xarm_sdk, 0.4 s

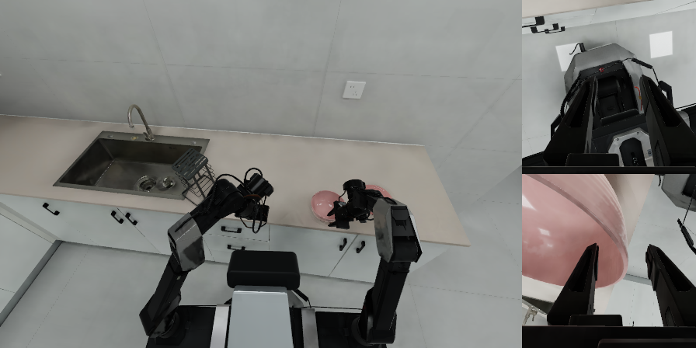R 368 -260 63, 19 37 -91, -98 1 -20, 36. L 297 29 213, 34 -23 -91, -23 -96 16, 33. Camera -97 -12 903, 64 4 -76, 4 -100 -2
right.set_servo_cartesian([367.7, -260.1, 63.1, -167.6, 21.2, -86.1])
right.set_gripper_position(329)
left.set_servo_cartesian([296.8, 29.4, 212.5, 170.3, -22.1, -9.9])
left.set_gripper_position(304)

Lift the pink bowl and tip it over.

right.set_servo_cartesian([367.2, -260.8, 62.3, -167.7, 21.0, -86.2])
right.set_gripper_position(0)
left.set_servo_cartesian([296.9, 29.3, 212.5, 170.4, -22.0, -10.0])
left.set_gripper_position(314)
